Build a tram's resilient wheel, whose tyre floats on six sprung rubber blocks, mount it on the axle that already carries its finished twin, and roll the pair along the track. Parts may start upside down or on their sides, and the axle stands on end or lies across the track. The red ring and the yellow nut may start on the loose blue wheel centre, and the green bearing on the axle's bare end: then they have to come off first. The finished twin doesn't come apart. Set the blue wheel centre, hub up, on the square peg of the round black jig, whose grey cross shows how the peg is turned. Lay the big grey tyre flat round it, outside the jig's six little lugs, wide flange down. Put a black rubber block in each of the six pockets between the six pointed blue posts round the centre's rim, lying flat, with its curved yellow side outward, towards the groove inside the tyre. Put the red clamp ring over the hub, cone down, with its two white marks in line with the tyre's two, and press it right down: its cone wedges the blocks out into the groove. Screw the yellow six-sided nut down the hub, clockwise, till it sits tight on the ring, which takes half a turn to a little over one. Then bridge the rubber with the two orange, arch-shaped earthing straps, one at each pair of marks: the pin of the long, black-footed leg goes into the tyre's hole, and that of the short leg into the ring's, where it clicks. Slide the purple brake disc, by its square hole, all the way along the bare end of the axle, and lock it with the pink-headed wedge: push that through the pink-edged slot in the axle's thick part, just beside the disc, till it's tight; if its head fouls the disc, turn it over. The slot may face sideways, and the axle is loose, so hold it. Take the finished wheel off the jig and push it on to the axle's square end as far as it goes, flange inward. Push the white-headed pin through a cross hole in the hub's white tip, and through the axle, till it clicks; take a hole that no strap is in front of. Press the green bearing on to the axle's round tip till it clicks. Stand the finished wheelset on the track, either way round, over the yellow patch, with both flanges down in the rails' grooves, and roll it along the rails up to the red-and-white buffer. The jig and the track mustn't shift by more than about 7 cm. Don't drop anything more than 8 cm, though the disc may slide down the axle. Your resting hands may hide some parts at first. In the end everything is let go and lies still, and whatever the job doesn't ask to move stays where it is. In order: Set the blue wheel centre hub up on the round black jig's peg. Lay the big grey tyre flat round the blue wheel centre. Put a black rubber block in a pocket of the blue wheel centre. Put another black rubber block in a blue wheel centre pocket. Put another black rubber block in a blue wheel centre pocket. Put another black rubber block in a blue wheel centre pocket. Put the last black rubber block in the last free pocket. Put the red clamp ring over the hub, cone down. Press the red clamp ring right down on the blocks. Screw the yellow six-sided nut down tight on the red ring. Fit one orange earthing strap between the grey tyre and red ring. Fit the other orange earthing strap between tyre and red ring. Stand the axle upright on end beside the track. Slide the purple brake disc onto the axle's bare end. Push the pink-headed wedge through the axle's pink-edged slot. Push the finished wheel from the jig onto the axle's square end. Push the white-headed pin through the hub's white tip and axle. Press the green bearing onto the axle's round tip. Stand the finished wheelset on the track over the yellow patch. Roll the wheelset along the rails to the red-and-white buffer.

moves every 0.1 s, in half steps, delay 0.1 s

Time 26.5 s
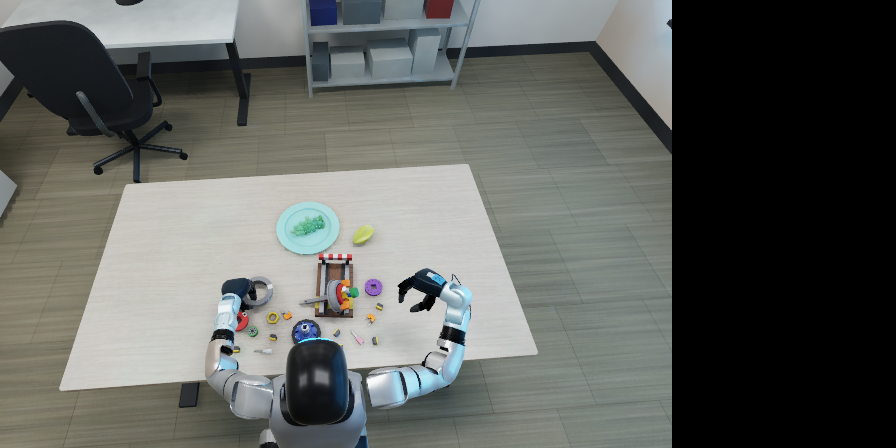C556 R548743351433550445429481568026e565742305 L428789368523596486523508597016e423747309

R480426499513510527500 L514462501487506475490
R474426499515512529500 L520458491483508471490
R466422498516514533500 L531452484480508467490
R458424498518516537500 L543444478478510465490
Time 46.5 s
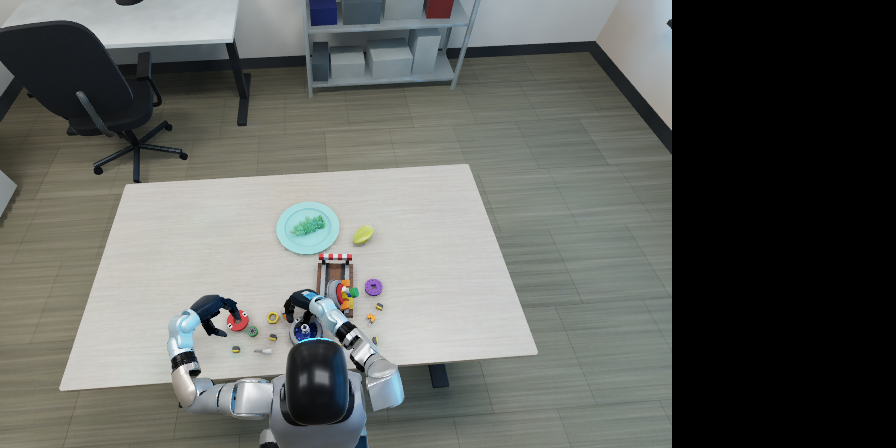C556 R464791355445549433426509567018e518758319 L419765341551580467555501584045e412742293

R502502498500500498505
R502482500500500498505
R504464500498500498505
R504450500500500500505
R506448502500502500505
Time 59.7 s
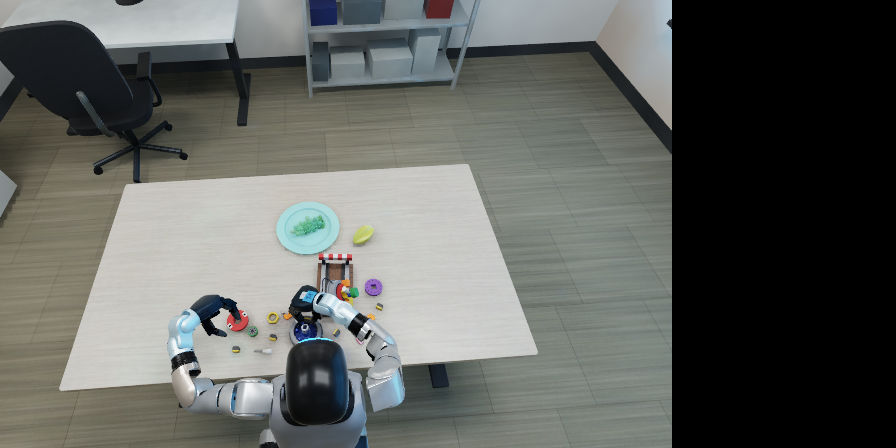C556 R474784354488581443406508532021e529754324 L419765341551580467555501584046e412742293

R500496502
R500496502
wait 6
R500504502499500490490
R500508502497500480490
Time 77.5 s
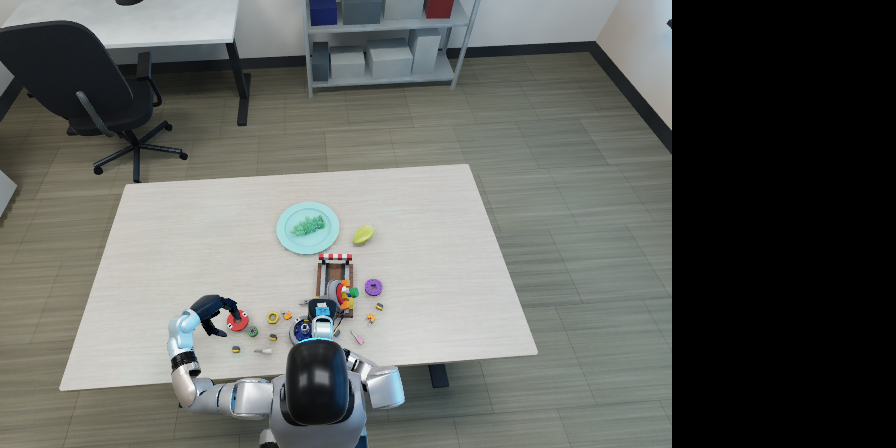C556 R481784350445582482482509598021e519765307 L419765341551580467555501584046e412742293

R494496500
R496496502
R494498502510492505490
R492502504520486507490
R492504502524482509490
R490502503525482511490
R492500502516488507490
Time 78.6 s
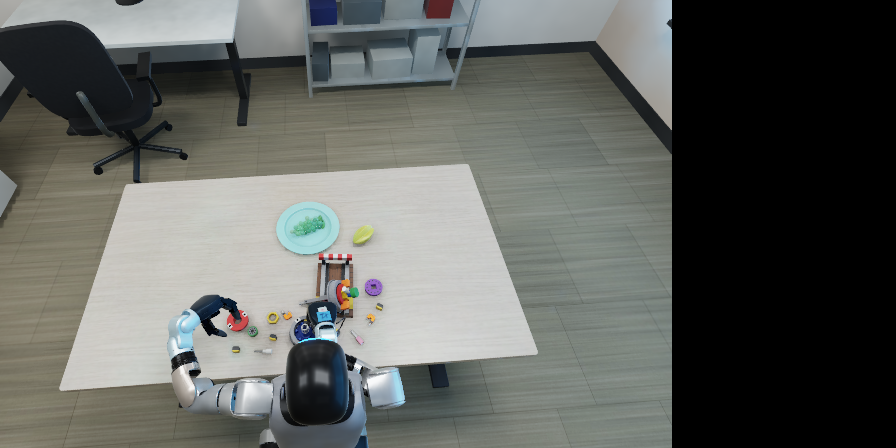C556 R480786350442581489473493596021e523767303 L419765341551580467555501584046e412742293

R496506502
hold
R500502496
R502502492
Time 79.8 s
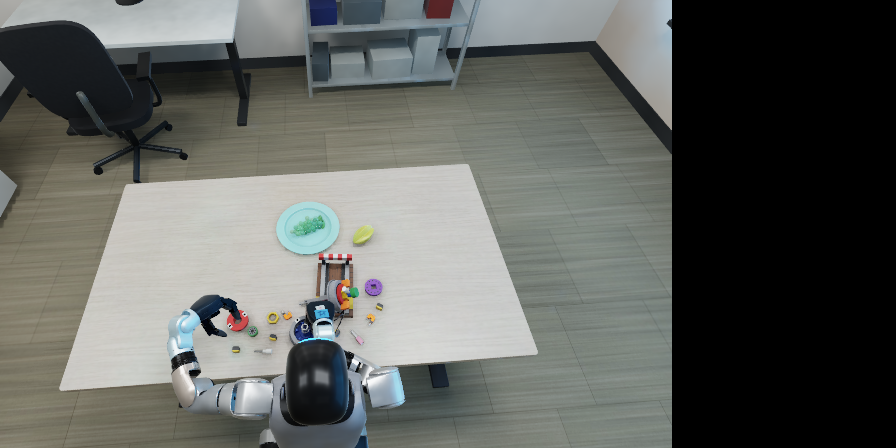C556 R480788350446582480471504596021e521766306 L419765341551580467555501584046e412742293

hold
hold
R502500502500500500514
R502500502500500500507
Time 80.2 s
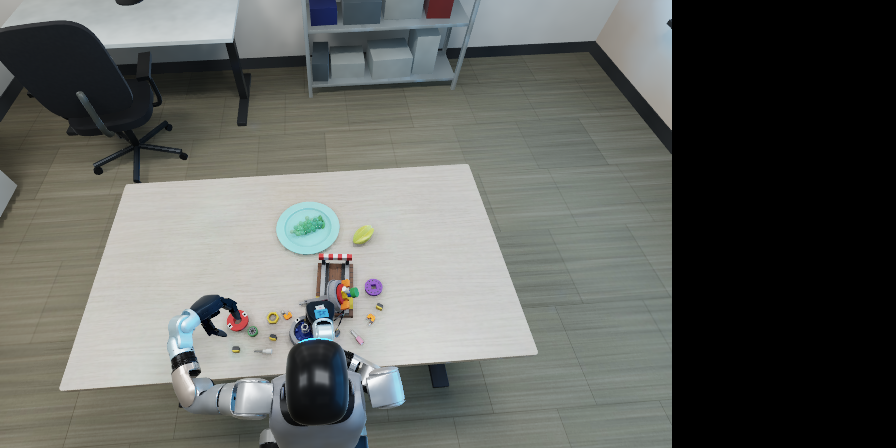C556 R480788350446582480472505596021e521766306 L419765341551580467555501584046e412742293

hold
hold
hold
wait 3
R502500500500500500516
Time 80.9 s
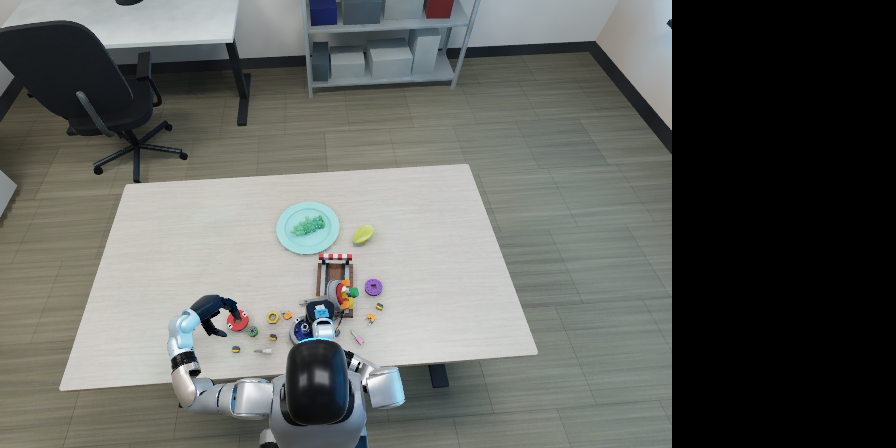C556 R480788350446582480471505596021e521766306 L419765341551580467555501584046e412742293

R502500500502500500516
R500500500500500500513
R500502498500500500511
R500502498498500500508
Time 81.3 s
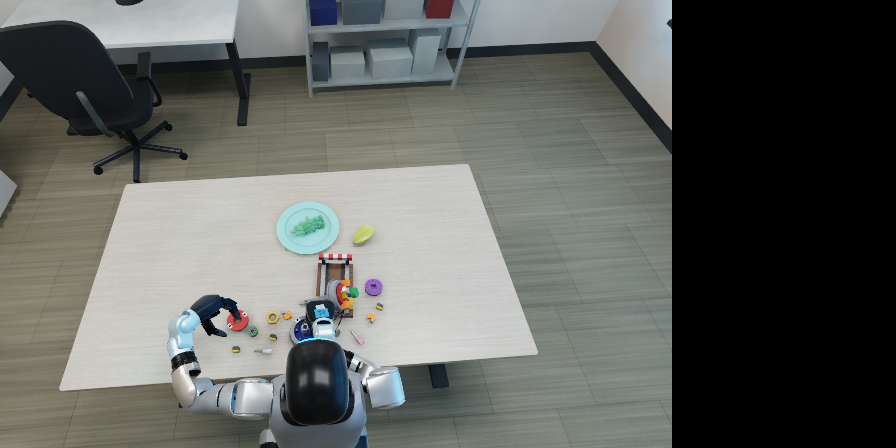C556 R480788351446582480471504596028e521765306 L419765341551580467555501584046e412742293

R500502496498500500507
R500504496498500500507
R500504496498500500507
R500484496498500500506
R500466496498500500506
R500448498502500500506
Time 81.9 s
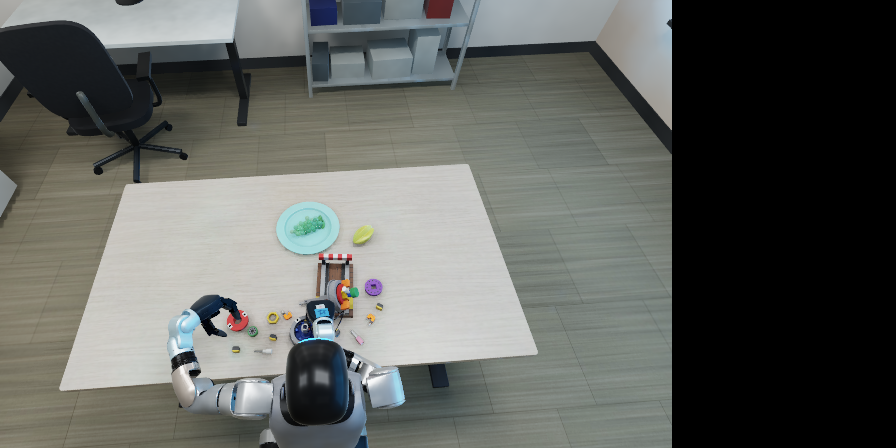C556 R480787350446582479472506596031e521765307 L419765341551580467555501584046e412742293

R494440500504498500506
R496438492504496500505
R501438484504492498505
R513428473506486498500
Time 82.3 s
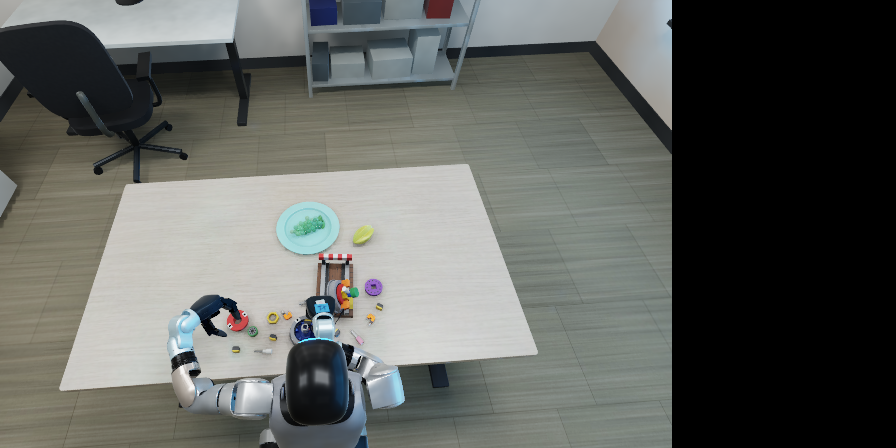C556 R481778350447582478472507596032e522763311 L419765341551580467555501584046e412742293

R524420469508480498500
R555418477508474496500
R579420486508470496500
R586442500506472496500
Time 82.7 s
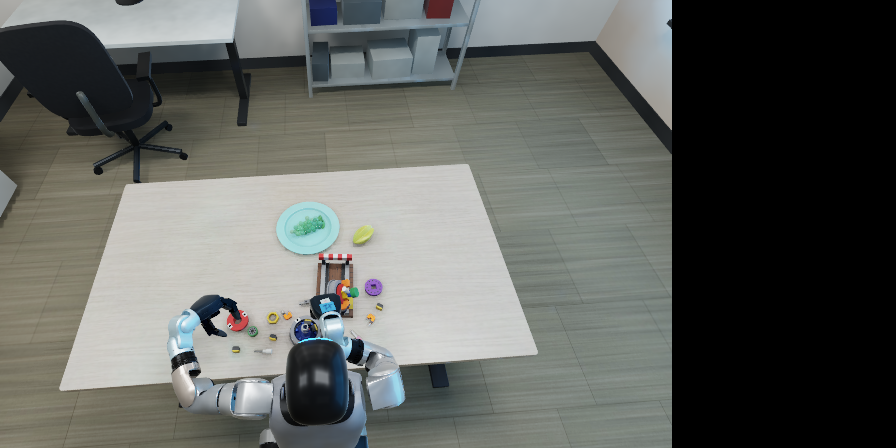C556 R488765346453584475461505592032e530760316 L419765341551580467555501584046e412742293

R574462506502474500500
R567476513502478502500
R540484510502484504500
R539490516502484504500
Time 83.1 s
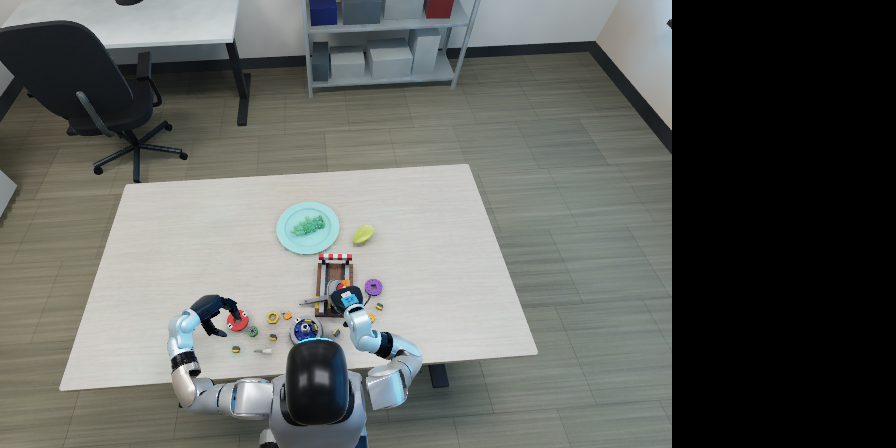C556 R503760347459586470450506586032e547754316 L419765341551580467555501584046e412742293

R551496527504484502500
R561500529504486500500e552482461
R556502533506484502500e540484462
R562506539506484502500
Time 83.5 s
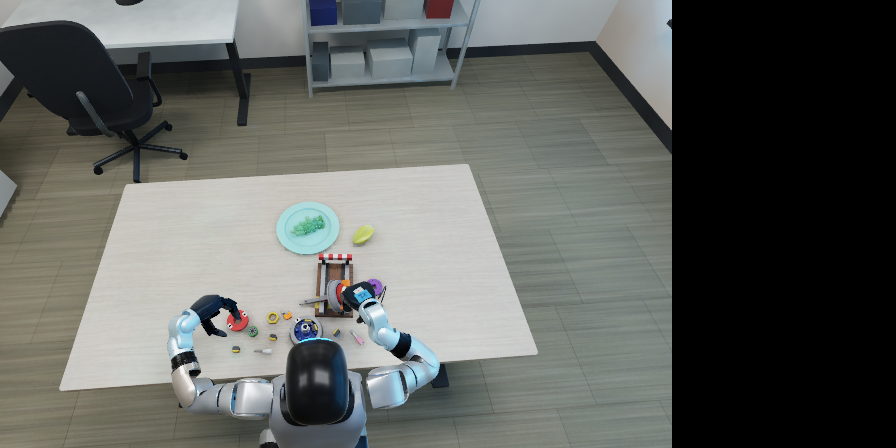C556 R512761350462586466443507582032e556751311 L419765341551580467555501584046e412742293

R554504537506488500500
R550510539506488502500
R554518543506486502500
R548518535504490500500
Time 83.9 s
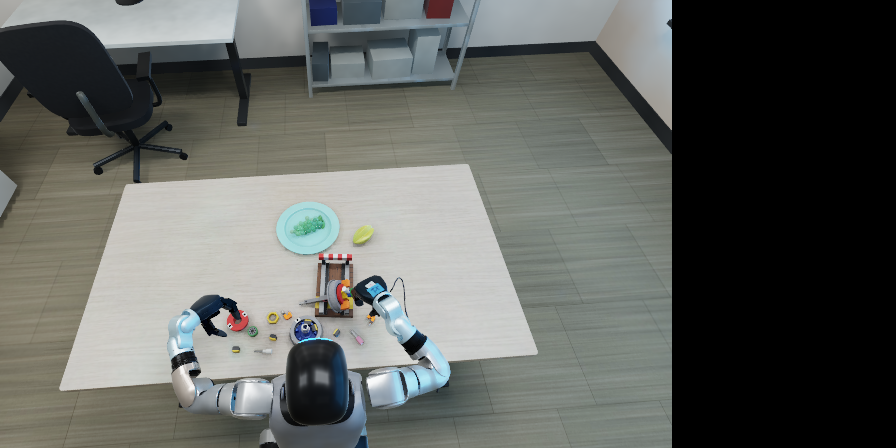C556 R521764356466587465436506577032e561748307 L419765341551580467555501584046e412742293

R546522536504488500500
R548528541504488500500
R542524536504490500500
R534534536504488502500
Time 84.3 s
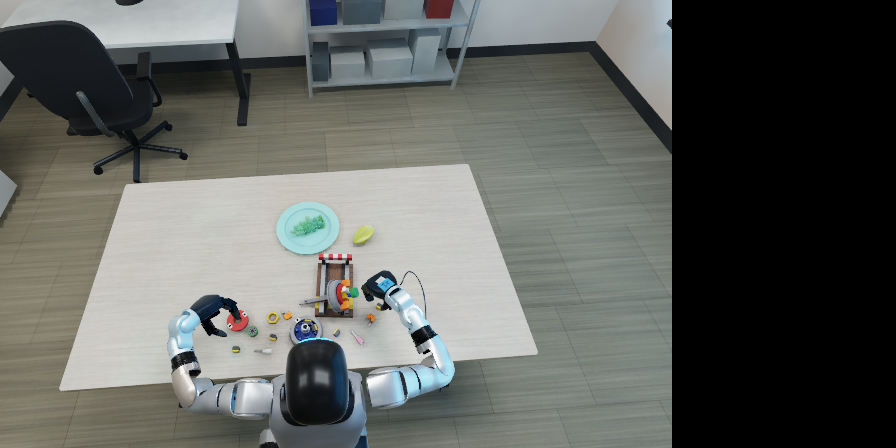C556 R530770362470588464431506572032e562745307 L419765341551580467555501584046e412742293

R534542540504486500500
R530536536504490500500
R523542527502490498500
R513540527502490500500
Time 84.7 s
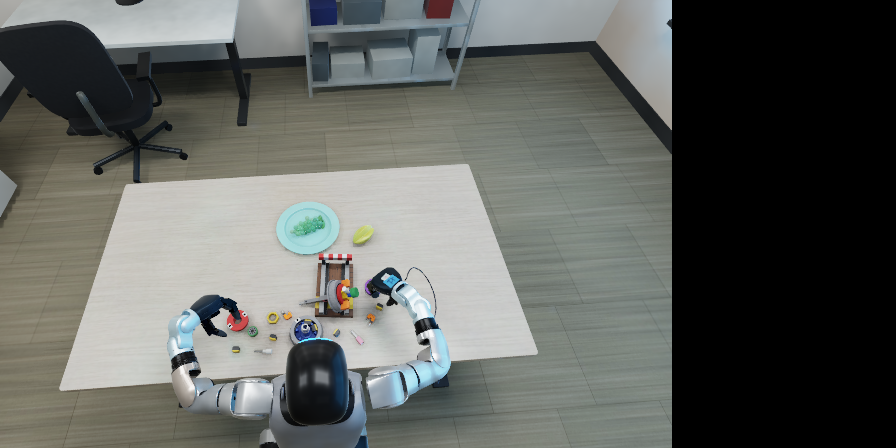C556 R534777368473589463426506567032e560744312 L419765341551580467555501584046e412742293

R511538529502490500500
R511530519500494500500
R507526510
R502522506502498500500
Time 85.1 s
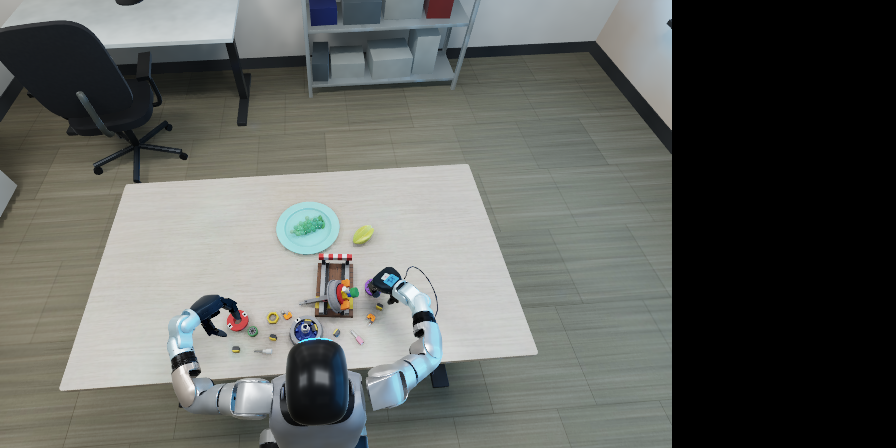C556 R536784372477589462422507562032e557745317 L419765341551580467555501584046e412742293

R500516506
R498510506
R498508506
R498506506
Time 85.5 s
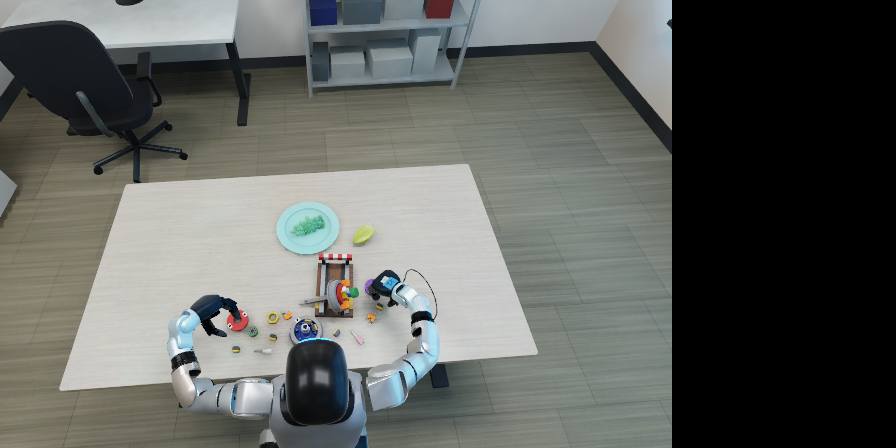C556 R536788371479590461421508561032e555745318 L419765341551580467555501584046e412742293

R498508508
R496504508
R498500508
R498494508
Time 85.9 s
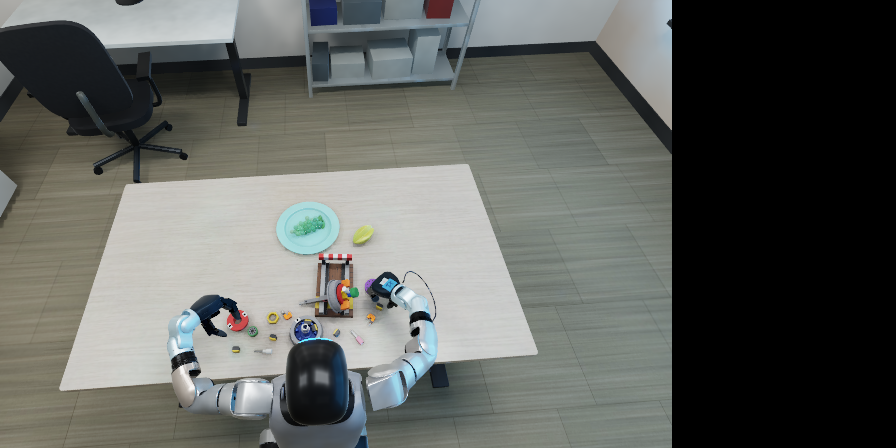C556 R536791371479590461421508561032e554746319 L419765341551580467555501584046e412742293

R498492508
R498490508504500504500
R498490508504500504500
R498490508
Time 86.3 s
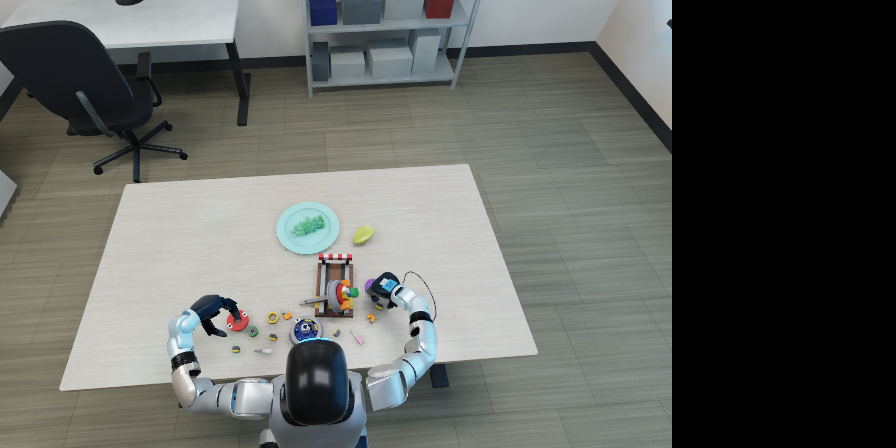C556 R536792371479590461421508561032e554746319 L419765341551580467555501584046e412742293

R498490508
R498490508
R498492506
R498492506
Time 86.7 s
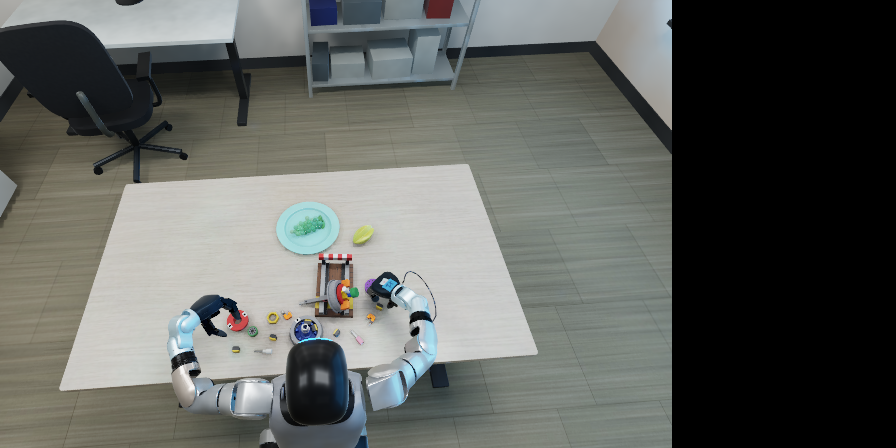C556 R536791371479590461421508561032e554746319 L419765341551580467555501584046e412742293

R498492506
R498492506
R498492506
R498492506
R498494504
R500496504
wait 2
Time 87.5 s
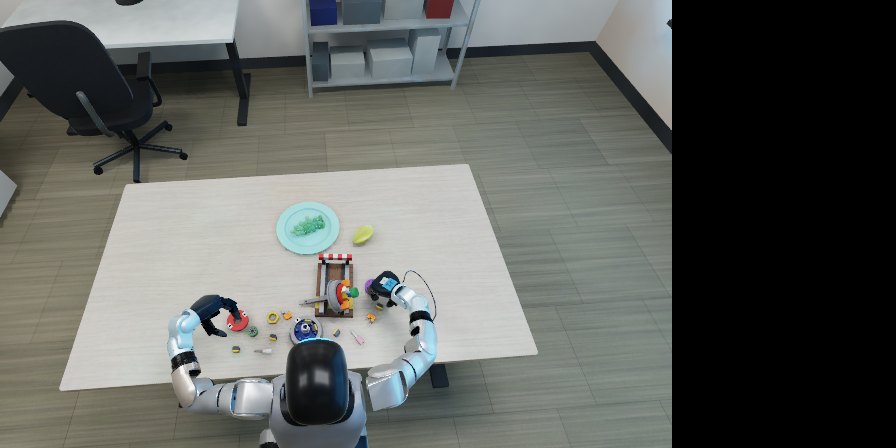C556 R536790372478590462421506561032e554746319 L419765341551580467555501584046e412742293

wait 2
R496502498
R494506498
R492514496
R494522494
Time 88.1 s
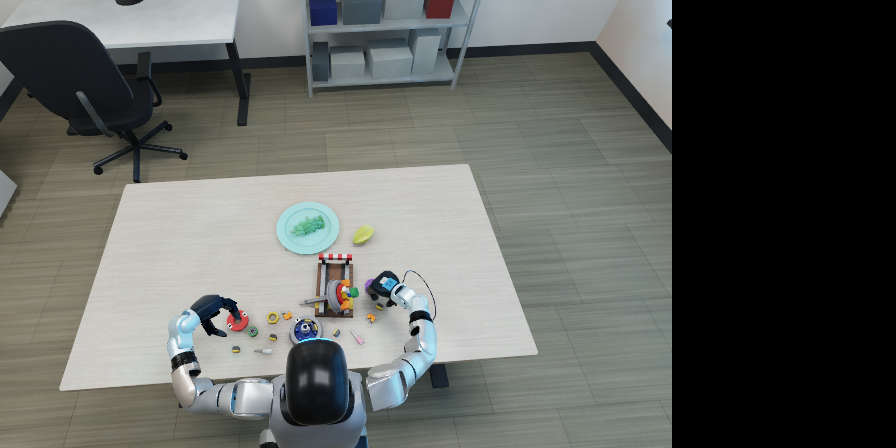C556 R535790372477590463421505561032e554746319 L419765341551580467555501584046e412742293

R498526492
R502522492
R500520492
R501522490
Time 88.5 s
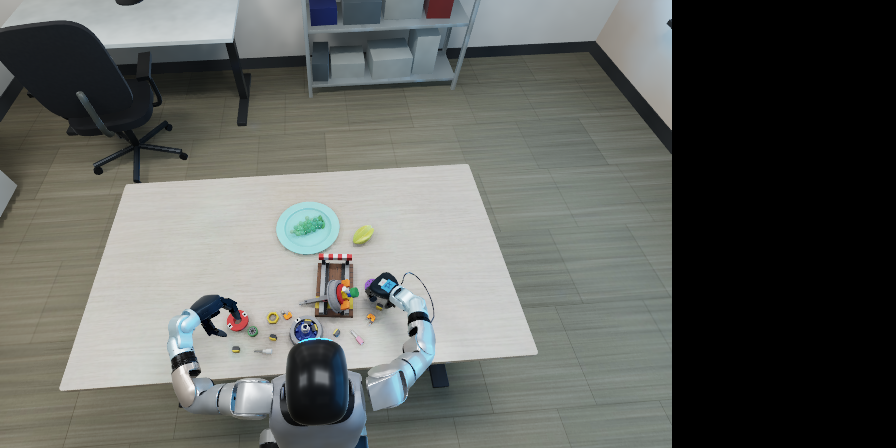C556 R534793372476590463421504561032e553747319 L419765341551580467555501584046e412742293

R499522490
R501524490
R500520492
R502516492
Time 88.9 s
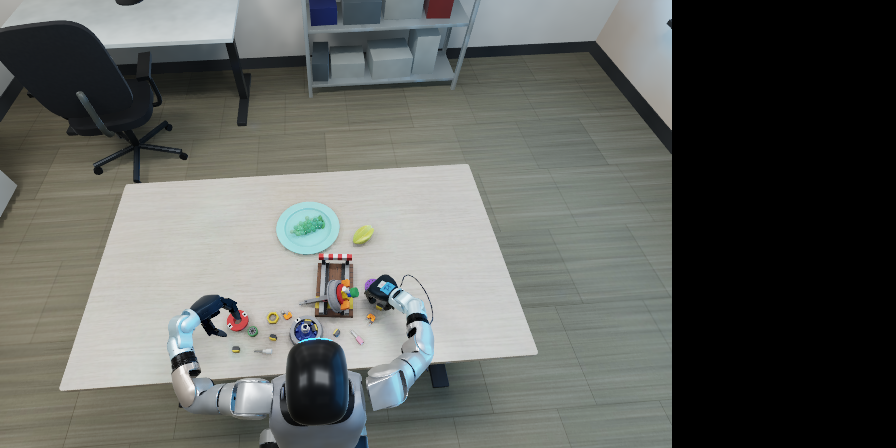C556 R534796371476590463421504562032e552748319 L419765341551580467555501584046e412742293

R502510494
R502508496
R502508494
R500506496498498498475
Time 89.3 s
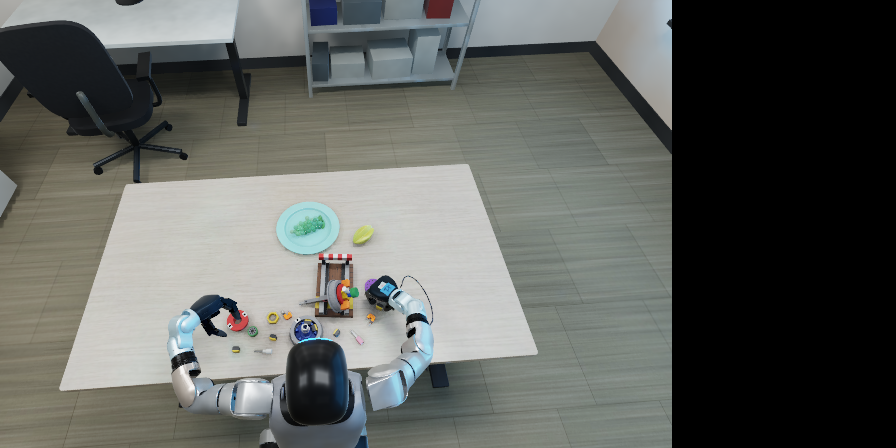C556 R534796371476590463422505562032e552748319 L419765341551580467555501584046e412742293

R498504496498496498475
R500504496498496498483
R500504496498498498492
R500504496500498498492
